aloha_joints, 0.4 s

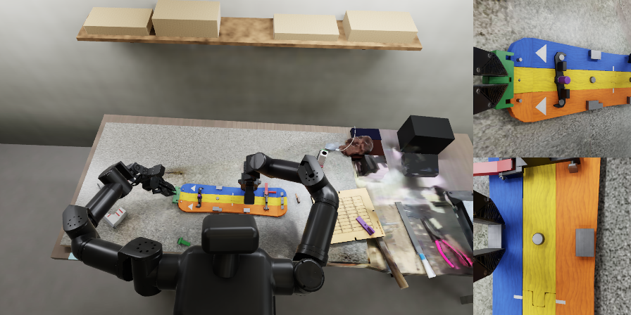R joints 82 -159 -57 -81 18 -22 52, 488 -70 29, 17 0 -99, 1 100 0, 31. L joints -54 69 -68 -84 25 0 -67, 434 304 61, -1 -57 -82, -100 1 0, 10. Camera -151 -37 1344, 53 2 -85, 5 -100 0
[-0.936, 1.209, -1.188, -1.466, 0.438, -0.004, -1.170, 0.10, 1.428, -2.780, -0.994, -1.417, 0.317, -0.376, 0.902, 0.30]

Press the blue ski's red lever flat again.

[-0.933, 1.201, -1.193, -1.472, 0.434, 0.004, -1.159, 0.00, 1.428, -2.780, -0.994, -1.417, 0.317, -0.376, 0.902, 0.00]
